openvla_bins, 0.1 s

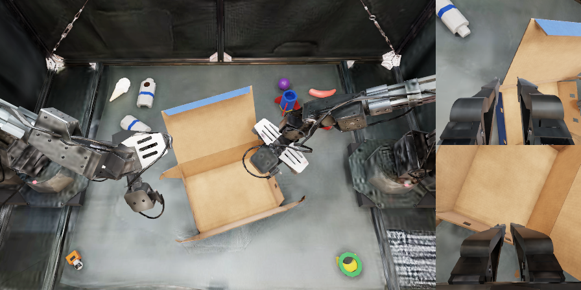R 116 46 776, -35 50 80, -66 -73 17, 4. L -144 3 687, 25 -7 97, 91 -33 -26, 20. Camera 828, -2 -43 -90

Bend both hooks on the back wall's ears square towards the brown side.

129 125 129 132 123 117 27 127 132 133 125 125 142 83
